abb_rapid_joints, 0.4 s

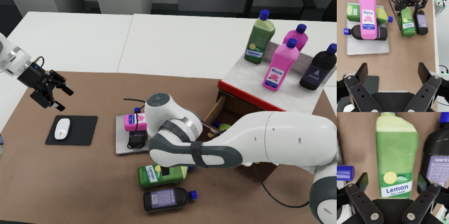R joints 3 24 50 -108 -14 117 135, 370 53 78, -14 -3 -99, -96 -26 14, 88. L joints 3 -6 9 -108 -34 83 98, 476 387 306, -13 -63 -76, -97 -9 24, 88. Camera -4 -7 924, 60 6 -80, 8 -100 -1
T_ROB_R: MoveAbsJ [3.0,24.1,49.7,-107.6,-14.3,117.5,134.9], vmax, fine, tool0;
T_ROB_R: g_MoveTo 87.8;
T_ROB_L: MoveAbsJ [3.2,-5.7,9.2,-107.8,-34.4,82.8,97.8], vmax, fine, tool0;
T_ROB_L: g_MoveTo 87.8;

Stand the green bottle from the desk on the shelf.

T_ROB_R: MoveAbsJ [3.6,26.4,49.6,-107.3,-13.5,117.9,135.3], vmax, fine, tool0;
